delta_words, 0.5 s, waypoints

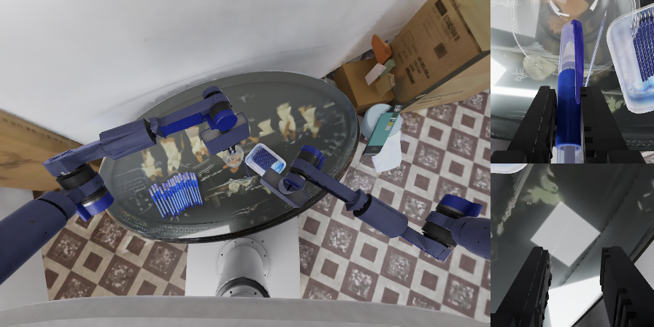R 124 792 75, 0 100 0, 79 0 -61, 20. L -48 745 222, 10 98 -19, 88 0 48, 9. Base. Head 0 76. Camera 932, 0 97 22, 100 0 0

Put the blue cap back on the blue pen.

R right 0 tipaway 0 open 1 L right 1 down 50 near 1 tipaway 0 close 9 B500500500 E500500
